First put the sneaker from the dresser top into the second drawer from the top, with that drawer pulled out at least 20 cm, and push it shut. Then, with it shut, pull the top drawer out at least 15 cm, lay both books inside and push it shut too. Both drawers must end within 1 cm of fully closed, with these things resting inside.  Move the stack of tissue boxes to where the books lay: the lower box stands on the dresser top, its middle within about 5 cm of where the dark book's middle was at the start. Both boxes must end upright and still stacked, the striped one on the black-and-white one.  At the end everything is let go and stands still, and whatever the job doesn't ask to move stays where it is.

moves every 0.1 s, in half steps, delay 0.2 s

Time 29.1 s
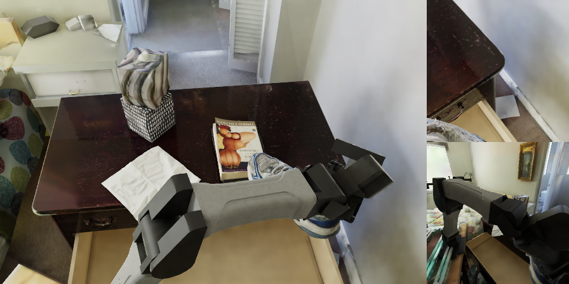C548 R565673358537565566588497453031

R472488503509434498490
R468510502511438499490
R467530501510444501490
R464530503512458503490
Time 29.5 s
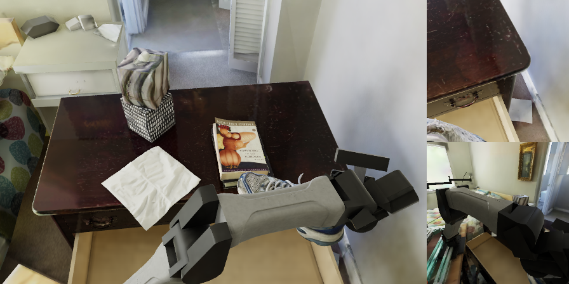C548 R566676357517566574598496481031

R471526509512472503490
R478512511513484499490
R486504515513490497490
R490504514513494497490
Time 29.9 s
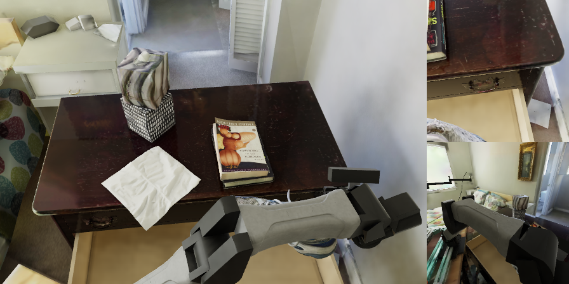C548 R562687355502566575600500497031

R500492515514496493490
R506482516515498491490
R506478516515498491490
R506478516515498491490
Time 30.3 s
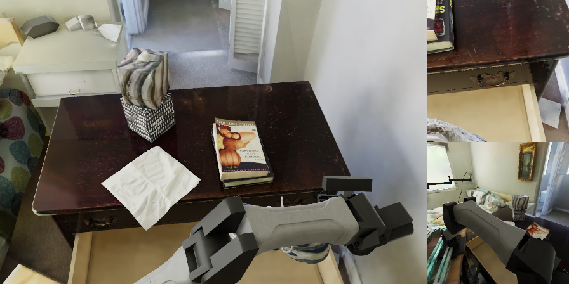C548 R560692355500567575600502499031

R504480516514498493490
R502480515512500493490
R503476513512500495490
R501472513512500495490
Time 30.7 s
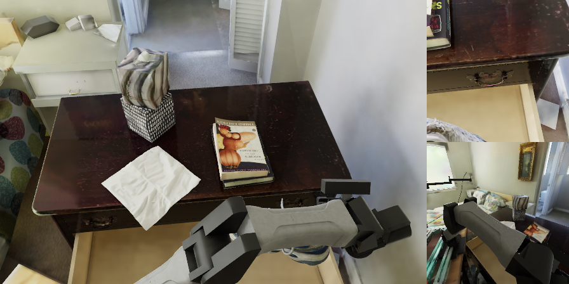C548 R561695355500566575600501499031

R503462513512500495490
R503462513512500495490
R501462513512500495490
R501462513512500495490
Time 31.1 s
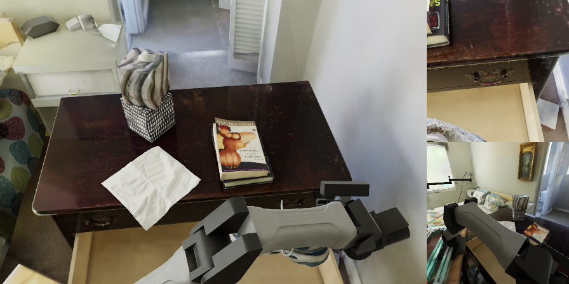C548 R561696355500566575600501499031

R499464512512500495490
R500464508509500496490
R500464506507500496490
R503464503505502495490
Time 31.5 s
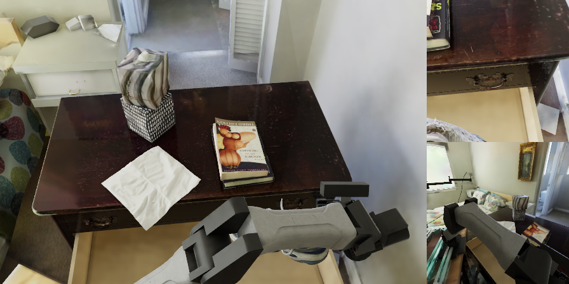C548 R561696356500564577600501500031

R504470501
R502484499
hold
R499514498
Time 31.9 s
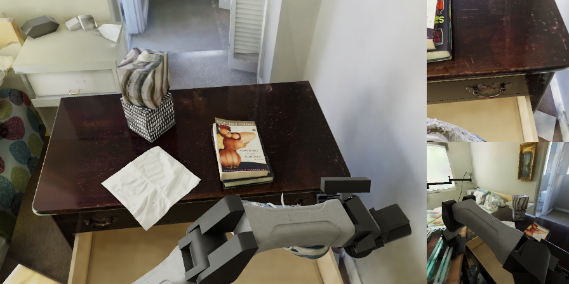C548 R561690357502561579600498499031

R499516498
R499516498
R499514498
R498514499
R499514498
R498512499
R500512500
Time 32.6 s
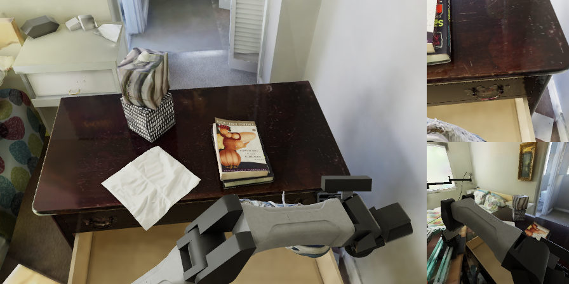C548 R561690357502561579600498499031

R501510498
R501510498
R500510500
R501510498
R501510498
R501538498498498501490
R503568497498496499490
R503590495
R506604493499494498490
R510602492500494494490
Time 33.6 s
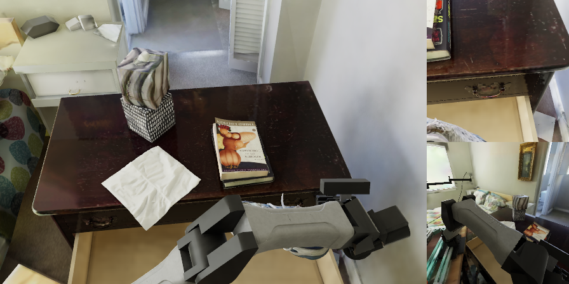C548 R560699357500562579600501499031

R516588494501494488490
R517584498502494486490
R518584503504494486490
R517584505503494488490
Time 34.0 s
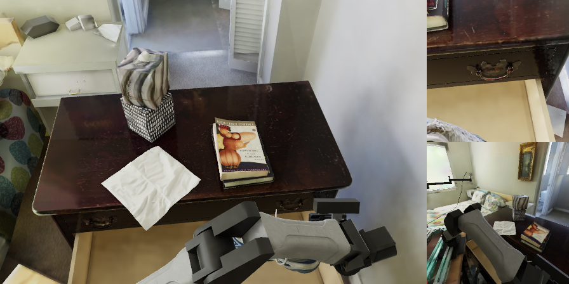C548 R560714356499562578600501501031

R513588512503494490490
R509588519503494490490
R508582525503494490490
R506582531502496492490
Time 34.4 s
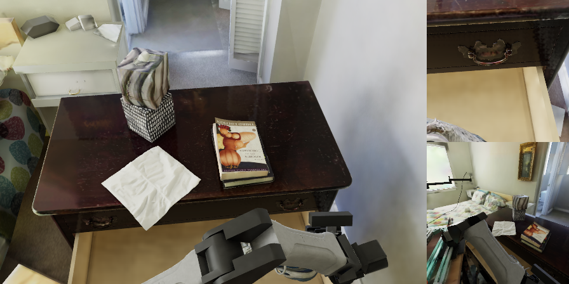C548 R561728356500562578600499501031

R504582538502496492490
R501574542502496494490
R499578543
R501580542
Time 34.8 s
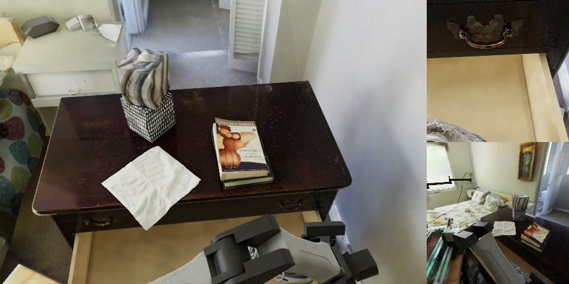C548 R561741360500561579600497503031

R508562533
R514556533
R524544533502500492490
R530536535503500488490
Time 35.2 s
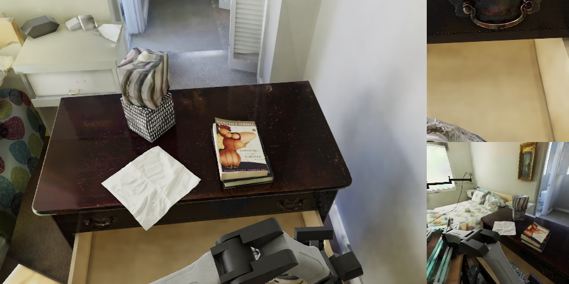C548 R557754363497562579600500504031

R527522530501500490490
R518520525500500492490
R516518525500500494490
R516520525500500494490
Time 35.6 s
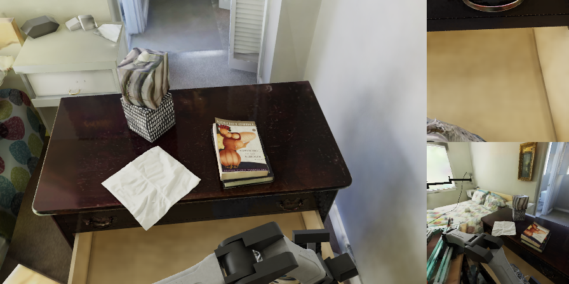C548 R558759365498561579600499503031

R515520523
R513516520
R513514520
R513512520500500494490
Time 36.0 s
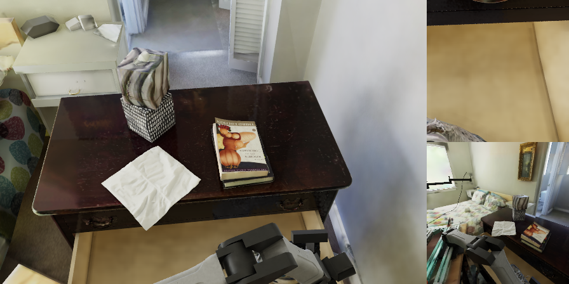C548 R559763367498561579600498503031

R513512520500500494490
R513510520500500494490
R514504518502500494490
R512504516500498494490
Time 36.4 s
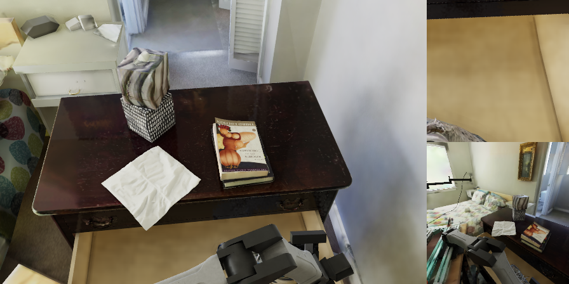C548 R559765367499561579600498502031

R510504515500498494490
R510504515500498494490
R509504515500498494490
R509504513500498494490
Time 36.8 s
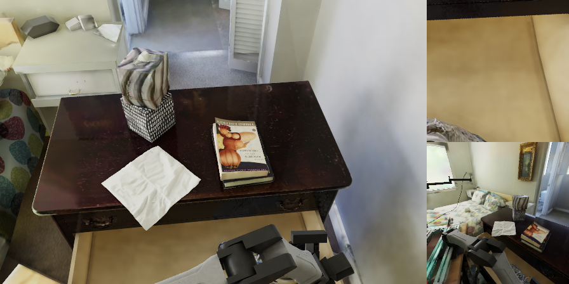C548 R559765368499561579600499502031

R507504512500496494490
R506504510500496494490
R503504505500498494490
R499504502
